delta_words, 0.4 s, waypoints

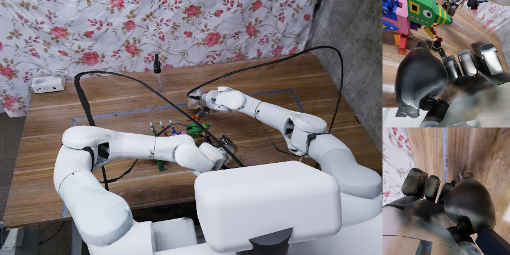R 41 1031 917, 26 91 33, 77 0 -64, 27, tips 1 -153 238, 2 -190 239, 9 -149 145, 31 -152 139, 49 -153 126. L 62 949 662, -45 41 79, 87 38 30, 20, tips -31 156 224, -30 186 222, -17 158 128, 3 162 122, 21 171 111. Camera 1060, 0 78 62, 100 0 0

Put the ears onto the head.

R right 4 down 17 away 5 close 2t500500500i500499500 L right 0 tipaway 0 open 2t500500500r500500500
